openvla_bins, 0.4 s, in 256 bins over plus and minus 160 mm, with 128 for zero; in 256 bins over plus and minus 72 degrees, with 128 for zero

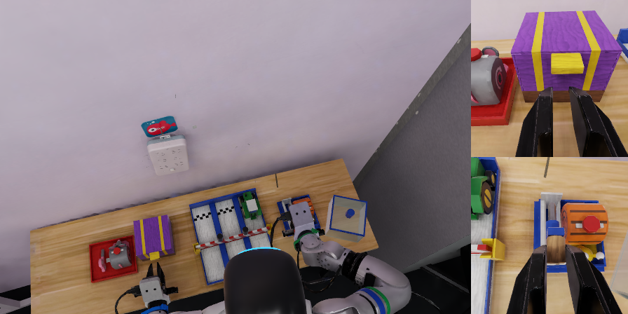R 170 178 1100, -10 -28 95, 96 -27 3, 15. L -221 301 1081, -20 -73 65, 98 -19 9, 14. Camera 1159, -1 -44 -90

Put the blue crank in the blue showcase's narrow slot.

128 128 135 128 128 128 0 128 128 128 128 128 128 39
